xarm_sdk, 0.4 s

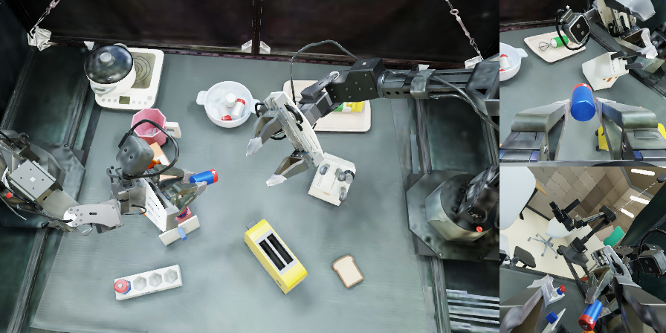R -25 -36 265, -80 60 0, 44 59 68, 59. L -36 81 205, 53 -75 -40, -69 -65 33, 26. Camera -305 -25 877, 41 1 -91, 7 -100 2
right.set_servo_cartesian([-24.6, -36.4, 265.0, 89.8, -47.3, -126.5])
right.set_gripper_position(841)
left.set_servo_cartesian([-36.3, 80.6, 205.2, 140.5, -59.1, -11.2])
left.set_gripper_position(363)

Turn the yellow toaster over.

right.set_servo_cartesian([-56.2, -37.1, 254.6, 115.0, -40.3, -138.9])
right.set_gripper_position(850)
left.set_servo_cartesian([-47.0, 98.6, 188.6, 150.9, -47.7, -15.1])
left.set_gripper_position(0)
